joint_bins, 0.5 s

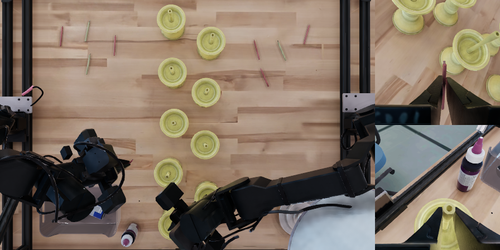R joints 23 118 82 -4 -15 -12, -257 30 114, -52 59 -61, 75 66 0, 9. L joints -28 75 45 -24 -22 -58, -100 145 128, 7 -64 -77, -82 -48 33, 3. Camera -7 -5 852, 0 0 -100, 0 -100 0

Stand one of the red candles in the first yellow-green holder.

128 128 128 128 128 128 10 81 141 134 153 79 142 0
